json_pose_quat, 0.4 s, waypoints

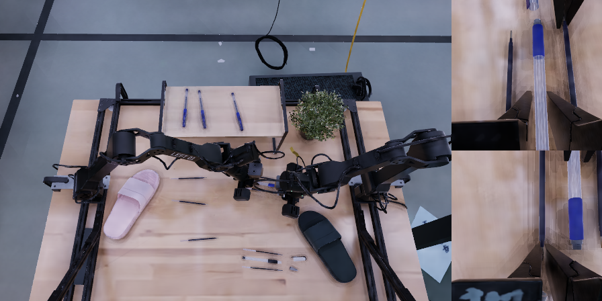R 1 -175 16, 8 41 -91, 98 -17 1, 1. L 42 -95 21, -11 -62 -77, -98 18 0, 9. Camera -300 20 1051, 41 -1 -91, 0 -100 1
{"right": {"position": [0.001, -0.175, 0.016], "rotation": [0.135, -0.748, -0.628, -0.168], "gripper": 0.001}, "left": {"position": [0.042, -0.095, 0.021], "rotation": [0.257, 0.603, -0.723, 0.217], "gripper": 0.009}}

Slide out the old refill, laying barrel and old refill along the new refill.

{"right": {"position": [0.001, -0.176, 0.011], "rotation": [0.135, -0.747, -0.628, -0.168], "gripper": 0.013}, "left": {"position": [0.042, -0.095, 0.016], "rotation": [0.256, 0.605, -0.722, 0.217], "gripper": 0.020}}
